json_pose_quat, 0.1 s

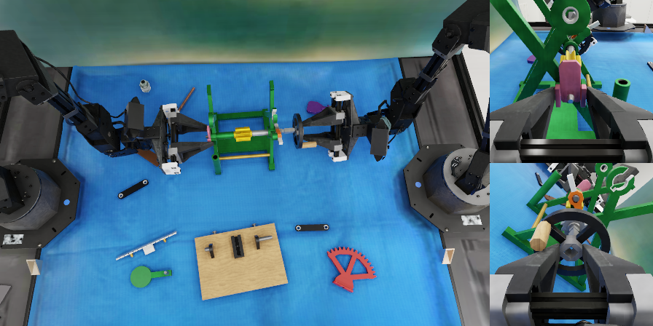R 129 -144 84, -6 100 0, 70 4 71, 22. L 121 76 90, 5 -100 1, -100 -5 0, 30. Camera -207 3 771, 36 -1 -93, -3 -100 0
{"right": {"position": [0.129, -0.144, 0.084], "rotation": [0.290, -0.249, -0.662, -0.645], "gripper": 0.022}, "left": {"position": [0.121, 0.076, 0.090], "rotation": [0.491, 0.510, -0.486, 0.513], "gripper": 0.030}}

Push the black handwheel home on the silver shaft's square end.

{"right": {"position": [0.131, -0.140, 0.086], "rotation": [0.289, -0.242, -0.662, -0.648], "gripper": 0.009}, "left": {"rotation": [0.490, 0.510, -0.486, 0.513], "gripper": 0.024}}
